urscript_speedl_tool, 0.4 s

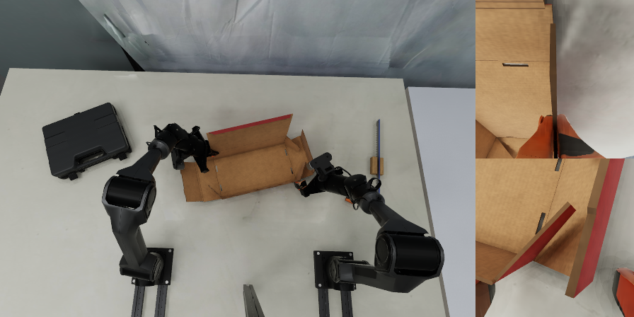R 248 923 223, -36 88 32, 86 17 49, 94. L -82 906 312, 60 80 10, -23 5 97, 2. Camera 971, 0 95 31, 100 0 0

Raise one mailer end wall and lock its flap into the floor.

speedl(in_tool([0.024, -0.044, 0.004, -0.04, 0.08, -0.09]), a=5) # right
rq_move(59) # right
speedl(in_tool([-0.001, 0.002, 0.000, -0.01, 0.00, 0.01]), a=5) # left
rq_move(255) # left
